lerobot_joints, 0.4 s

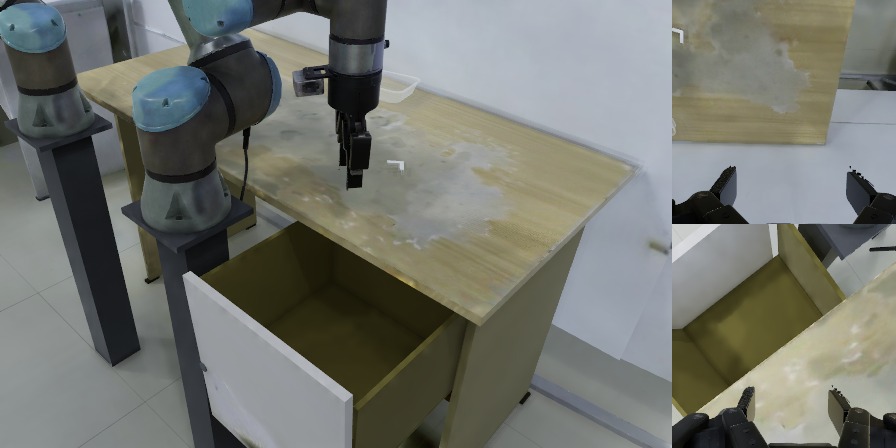R joints 5 -120 144 -115 -90 -46, 156 -462 108, 0 0 -100, 61 79 0, 63. L joints 73 -127 111 -103 -81 -16, 372 297 423, 49 2 -87, -3 100 0, 88. Camera -457 -972 578, 61 53 -58, 67 -74 3
{"right_j1.pos": 5.4, "right_j2.pos": -120.0, "right_j3.pos": 143.9, "right_j4.pos": -114.7, "right_j5.pos": -90.3, "right_j6.pos": -46.3, "right_grip.pos": 72, "left_j1.pos": 72.6, "left_j2.pos": -127.2, "left_j3.pos": 111.4, "left_j4.pos": -103.1, "left_j5.pos": -81.3, "left_j6.pos": -15.7, "left_grip.pos": 100}

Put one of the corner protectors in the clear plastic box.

{"right_j1.pos": 25.4, "right_j2.pos": -110.3, "right_j3.pos": 140.4, "right_j4.pos": -120.9, "right_j5.pos": -90.2, "right_j6.pos": -58.7, "right_grip.pos": 66, "left_j1.pos": 72.6, "left_j2.pos": -127.2, "left_j3.pos": 111.4, "left_j4.pos": -103.1, "left_j5.pos": -81.3, "left_j6.pos": -15.7, "left_grip.pos": 100}
